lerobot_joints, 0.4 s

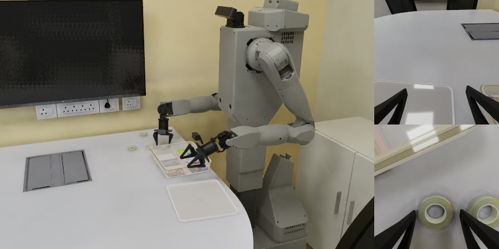R joints 12 -27 6 110 49 -36 82, 402 -253 21, 11 24 -97, 92 -39 1, 67. L joints -32 3 3 -125 3 26 0, 441 241 145, 93 0 -37, 0 -100 0, 90. Camera 973 1693 888, -33 -88 -34, -94 35 0
{"right_j1.pos": 12.2, "right_j2.pos": -26.6, "right_j3.pos": 5.9, "right_j4.pos": 109.7, "right_j5.pos": 49.4, "right_j6.pos": -35.8, "right_j7.pos": 82.2, "right_grip.pos": 74, "left_j1.pos": -31.5, "left_j2.pos": 2.6, "left_j3.pos": 2.7, "left_j4.pos": -125.2, "left_j5.pos": 3.4, "left_j6.pos": 25.5, "left_j7.pos": 0.4, "left_grip.pos": 100}

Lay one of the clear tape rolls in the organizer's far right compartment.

{"right_j1.pos": 12.1, "right_j2.pos": -26.6, "right_j3.pos": 6.1, "right_j4.pos": 109.3, "right_j5.pos": 49.1, "right_j6.pos": -35.4, "right_j7.pos": 82.1, "right_grip.pos": 42, "left_j1.pos": -31.3, "left_j2.pos": 2.7, "left_j3.pos": 3.0, "left_j4.pos": -125.2, "left_j5.pos": 3.6, "left_j6.pos": 25.7, "left_j7.pos": 0.6, "left_grip.pos": 99}
